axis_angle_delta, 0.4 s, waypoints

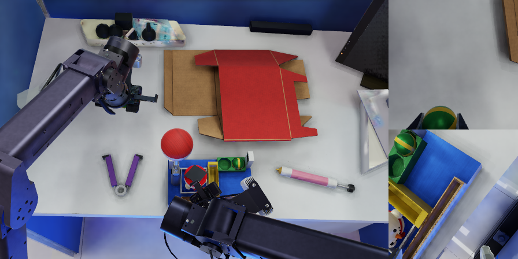R 185 -97 96, 44 -18 -88, -78 -56 -28, 63. L 440 124 94, 30 -7 -95, -15 -99 3, 27. Camera 6 4 868, 43 -5 -90, -1 -100 5

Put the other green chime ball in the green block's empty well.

right position: 1.0 -6.7 0.2; rotation: 0.45 0.39 -0.80 16.1; gripper: 6.0
left position: 3.7 -6.4 4.6; rotation: -0.29 -0.93 0.24 10.2; gripper: 1.4
